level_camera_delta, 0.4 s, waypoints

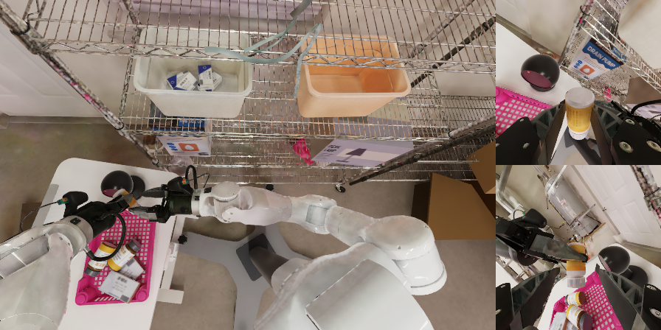R -254 661 79, -100 9 1, 7 67 74, 66. L -292 656 88, 21 81 56, 83 -44 33, 36. Camera 876, 8 95 29, 100 -8 0

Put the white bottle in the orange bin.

R481501500500499499494 L504496503498502499464
